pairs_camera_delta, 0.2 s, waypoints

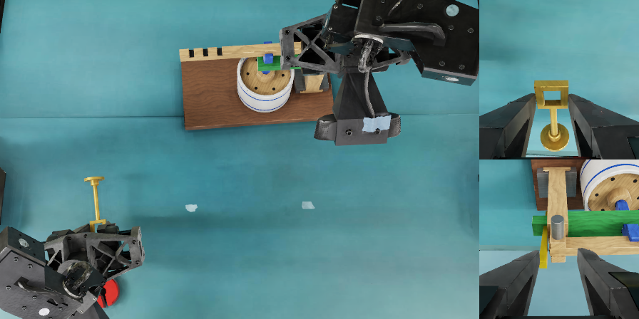R 122 -136 700, -2 -1 100, -100 5 -2, 25. L -209 105 778, -7 -24 97, -99 13 -4, 24. Camera 837, 0 -27 -96

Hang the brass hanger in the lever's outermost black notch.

R: position x=+10 y=+4 z=+2 rotation rx=-1.4 ry=-0.5 rz=+4.9 grip=+1 | L: position x=+1 y=-9 z=+1 rotation rx=-1.2 ry=+3.6 rz=-1.9 grip=-24
